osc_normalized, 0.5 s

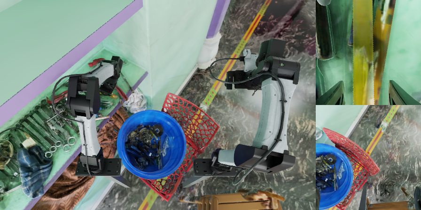R 273 -325 306, 47 0 -88, -1 -100 -1, 98. L 407 296 44, 9 45 -89, 97 -25 -3, 47. Camera -146 6 868, 49 -1 -87, 0 -100 1

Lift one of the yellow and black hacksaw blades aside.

[0.000, 0.000, 0.000, 0.000, 0.000, 0.000, -1.00, 0.000, -0.001, -0.044, -0.007, 0.001, 0.001, 0.36]
